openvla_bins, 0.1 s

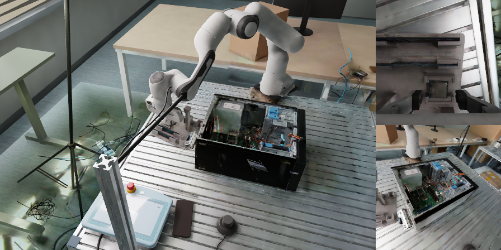R -107 -27 1482, 10 65 75, -84 -34 41, 51. Camera 988, 0 -76 -65

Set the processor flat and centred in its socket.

128 129 130 128 128 128 173
